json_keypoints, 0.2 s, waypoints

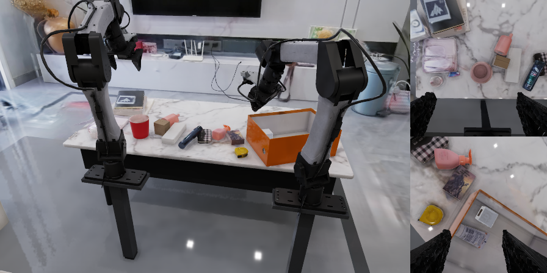R 301 -138 184, 41 21 -89, 80 -55 23, 60. L 273 357 305, 43 1 -90, 1 -100 -1, 94. Camera -706 -149 602, 85 18 -49, 21 -98 0
{"right": {"points": [251.9, -163.4, 290.6, 268.5, -115.9, 174.7, 332.5, -159.7, 193.3]}, "left": {"points": [221.1, 356.0, 413.2, 273.4, 300.0, 304.7, 272.8, 413.9, 305.4]}}

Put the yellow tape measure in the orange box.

{"right": {"points": [236.1, -142.8, 294.2, 225.8, -108.2, 168.4, 320.8, -142.9, 194.4]}, "left": {"points": [221.0, 356.0, 413.3, 273.3, 299.9, 304.8, 272.7, 413.9, 305.5]}}
